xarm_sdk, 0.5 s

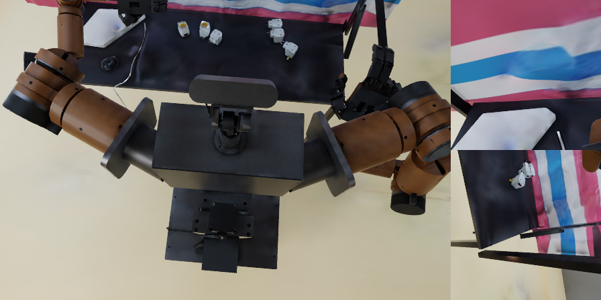R 258 -394 344, 87 8 -49, -36 79 -49, 111, tips -95 -58 161, -147 -175 146, -124 -197 143, -37 -90 43, -19 -109 35. L 586 366 185, 59 17 -79, 57 -78 26, 64, tips -96 71 152, -112 136 154, -88 155 152, -37 90 44, -19 110 34. Camera -296 -2 1281, 27 1 -96, 8 -100 1
right.set_servo_cartesian([257.8, -393.7, 344.4, -135.0, 45.7, -120.1])
right.set_gripper_position(626)
right.move_thumb(-94.5, -58.5, 160.6)
right.move_index(-147.3, -174.6, 146.1)
right.move_middle(-124.3, -197.3, 143.0)
right.move_ring(-37.1, -90.3, 42.9)
right.move_little(-19.0, -109.2, 35.3)
left.set_servo_cartesian([586.1, 365.7, 185.4, 162.0, -33.9, 46.3])
left.set_gripper_position(359)
left.move_thumb(-95.6, 71.0, 151.6)
left.move_index(-111.7, 136.1, 153.7)
left.move_middle(-88.0, 155.4, 152.2)
left.move_ring(-36.5, 90.5, 43.6)
left.move_little(-18.8, 109.6, 34.3)

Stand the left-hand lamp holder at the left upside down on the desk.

right.set_servo_cartesian([257.9, -393.6, 344.4, -135.1, 45.7, -120.3])
right.set_gripper_position(621)
right.move_thumb(-94.4, -57.9, 161.0)
right.move_index(-147.1, -174.4, 146.3)
right.move_middle(-123.7, -196.8, 143.4)
right.move_ring(-37.1, -90.2, 43.0)
right.move_little(-19.2, -109.3, 34.9)
left.set_servo_cartesian([600.9, 265.0, 101.4, 171.0, -29.4, 37.2])
left.set_gripper_position(353)
left.move_thumb(-95.3, 70.6, 151.9)
left.move_index(-111.6, 135.9, 153.7)
left.move_middle(-87.4, 154.7, 152.2)
left.move_ring(-36.6, 90.5, 43.3)
left.move_little(-18.9, 109.6, 34.1)
